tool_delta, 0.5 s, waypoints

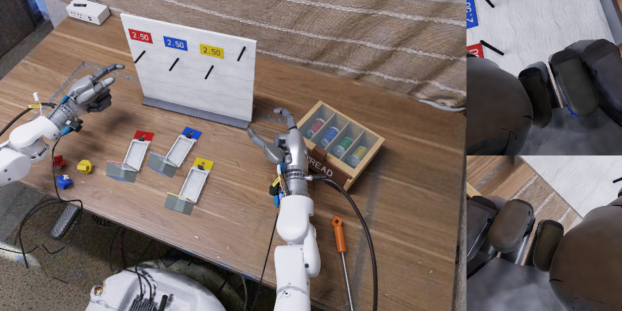R 74 742 576, -71 2 70, -70 -16 -70, 85, tips -23 -119 239, -27 -217 239, 4 -138 136, 28 -137 128, 37 -151 114. L -314 728 726, 98 -16 8, 1 47 89, 95, tips -67 117 222, -70 226 219, -24 140 125, -1 144 121, 16 150 113. Camera 901, 0 84 55, 100 0 0

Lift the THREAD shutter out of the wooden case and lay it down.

R490482472497538452489t502495500i503506501
